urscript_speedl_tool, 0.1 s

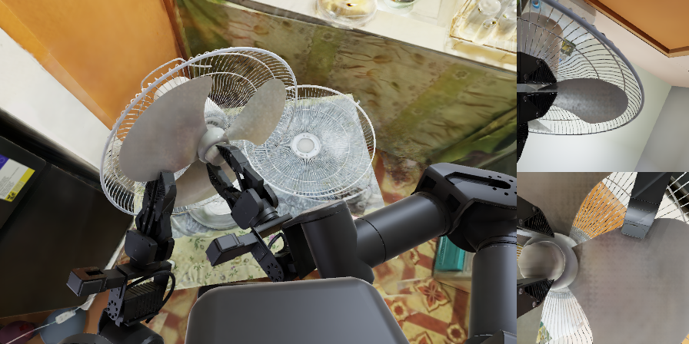R -80 524 232, -57 12 81, 44 -79 43, 47. L -174 493 173, 24 -42 88, 80 -42 -42, 11. Camera 898, 0 94 35, 100 0 0

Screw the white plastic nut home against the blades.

speedl(in_tool([0.000, 0.000, 0.000, 0.00, 0.00, 0.00]), a=5) # right
rq_move(171) # right
speedl(in_tool([0.000, 0.000, 0.000, 0.00, 0.00, 0.00]), a=5) # left
rq_move(255) # left
